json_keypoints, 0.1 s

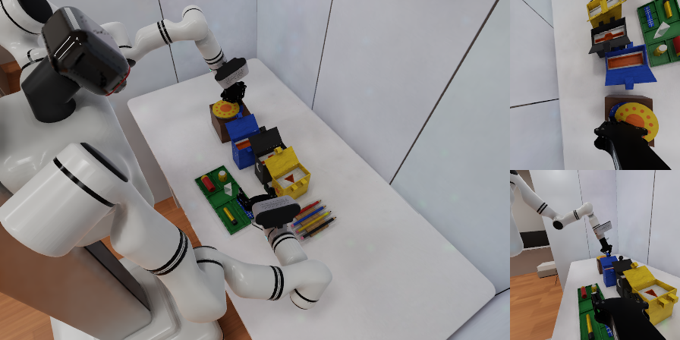R 315 -85 120, 19 93 -32, 97 -23 -10, 66. L 462 254 114, 34 -5 -94, -93 12 -35, 0. Camera 66 -501 847, 31 52 -80, 85 -52 0
{"right": {"points": [292.4, -196.8, 158.8, 273.5, -75.6, 124.6, 356.3, -95.3, 115.9]}, "left": {"points": [420.9, 260.2, 226.8, 452.9, 255.7, 110.8, 471.5, 253.2, 117.7]}}

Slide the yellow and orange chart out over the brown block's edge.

{"left": {"points": [414.3, 260.9, 225.7, 445.8, 256.5, 109.5, 464.4, 254.1, 116.4]}}
